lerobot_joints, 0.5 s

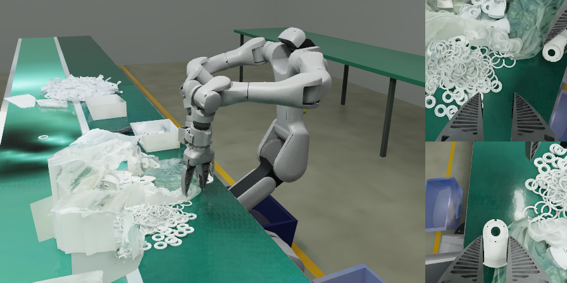R joints -10 -13 -80 -95 32 -76 49, 432 140 75, -5 30 -95, 100 1 -5, 50. L joints 2 68 83 -99 -13 49 -77, 535 324 119, 7 -16 -98, -94 -34 -1, 66. Camera 968 1682 810, -33 -88 -34, -94 35 0
{"right_j1.pos": -9.5, "right_j2.pos": -12.6, "right_j3.pos": -79.9, "right_j4.pos": -94.8, "right_j5.pos": 31.6, "right_j6.pos": -76.3, "right_j7.pos": 48.9, "right_grip.pos": 42, "left_j1.pos": 2.1, "left_j2.pos": 68.2, "left_j3.pos": 83.5, "left_j4.pos": -98.6, "left_j5.pos": -13.1, "left_j6.pos": 49.3, "left_j7.pos": -77.3, "left_grip.pos": 55}

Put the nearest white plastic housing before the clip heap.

{"right_j1.pos": -10.4, "right_j2.pos": -0.3, "right_j3.pos": -85.0, "right_j4.pos": -87.8, "right_j5.pos": 59.3, "right_j6.pos": -77.1, "right_j7.pos": 16.6, "right_grip.pos": 33, "left_j1.pos": 2.1, "left_j2.pos": 68.2, "left_j3.pos": 83.5, "left_j4.pos": -98.6, "left_j5.pos": -13.1, "left_j6.pos": 49.3, "left_j7.pos": -77.3, "left_grip.pos": 55}
